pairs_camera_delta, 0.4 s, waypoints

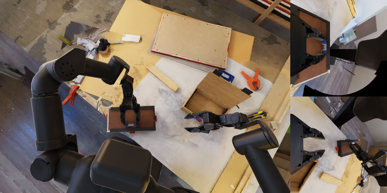R 217 133 806, -63 20 75, 5 -96 29, 47. L -78 151 869, 2 90 43, -100 3 -1, 59. Camera 957, 1 -29 -96

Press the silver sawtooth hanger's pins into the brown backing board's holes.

R: position x=+0 y=+0 z=+1 rotation rx=+0.0 ry=+0.1 rz=+0.1 grip=-2 | L: position x=+0 y=+0 z=+0 rotation rx=+0.0 ry=-0.2 rz=+0.1 grip=+12
